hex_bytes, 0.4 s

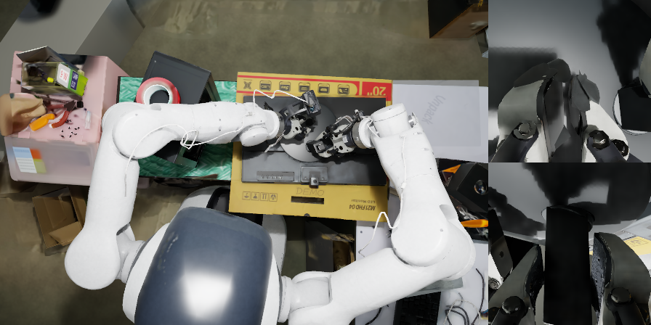R 219 982 114, -53 84 -7, 40 18 -90, 31. L 189 998 172, 77 63 8, 30 -25 -92, 0. Camera 1182, -2 100 6, 100 2 0

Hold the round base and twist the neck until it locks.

7D683D80699789FAC3FFF800800800800800800FFF
